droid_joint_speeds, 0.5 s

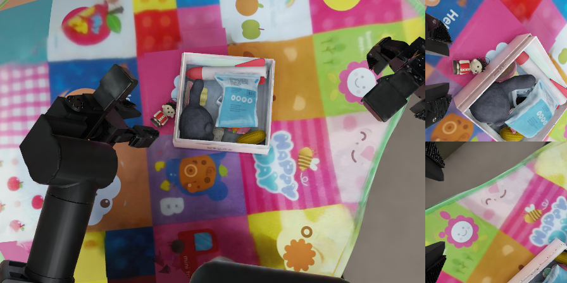R joints -64 -69 72 -109 14 5 82, 427 -318 193, 2 -1 -100, 83 56 1, 82. L joints -16 21 -20 -103 -32 61 -75, 452 155 70, 20 -47 -86, -82 -56 11, 38. Camera 160 43 1133, 22 -2 -98, -10 -99 0

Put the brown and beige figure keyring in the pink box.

[0.00, 0.00, 0.00, 0.00, 0.00, 0.00, 0.00, 0.00, 0.00, 0.03, -0.02, -0.01, 0.05, 0.01, 0.04, 0.54]
